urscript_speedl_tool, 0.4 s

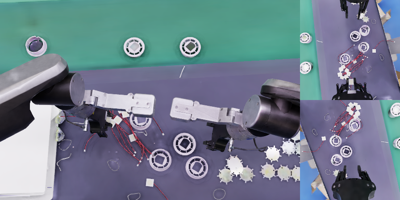R 143 870 145, -26 96 6, 22 0 98, 38. L -102 880 181, 26 97 -2, -9 0 -100, 17. Camera 976, 0 97 25, 100 0 0

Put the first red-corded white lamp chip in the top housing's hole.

speedl(in_tool([0.045, -0.058, 0.037, 0.03, -0.03, -0.12]), a=5) # right
rq_move(151) # right
speedl(in_tool([0.009, -0.106, 0.000, 0.13, -0.01, -0.49]), a=5) # left
rq_move(203) # left
